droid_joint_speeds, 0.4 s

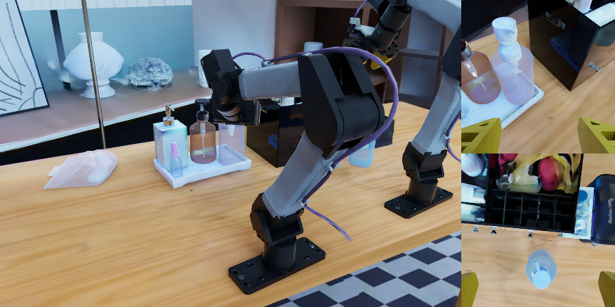R joints -14 75 95 -81 -6 -12, 275 -279 297, 49 -1 -87, -1 -100 1, 90. L joints 0 59 44 -21 37 23, 302 130 211, 64 -60 -47, -68 -73 2, 54. Camera -445 618 503, 78 -48 -41, -53 -85 0

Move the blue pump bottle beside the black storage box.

[0.20, -0.52, -0.72, 0.48, 0.37, 0.48, 0.38, -0.01, 0.00, 0.02, -0.02, -0.01, 0.00, 0.43]
